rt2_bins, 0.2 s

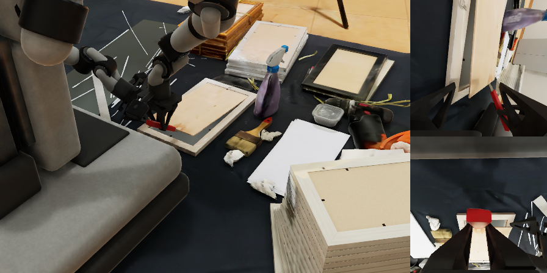R 309 -73 108, -3 0 -100, 4 100 0, 24. L 407 30 60, 26 -78 -56, 17 -54 83, 88. Camera -512 -727 830, 68 43 -59, 53 -85 0

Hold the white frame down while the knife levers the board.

0 128 128 128 128 128 128 255 130 126 132 128 128 128 2
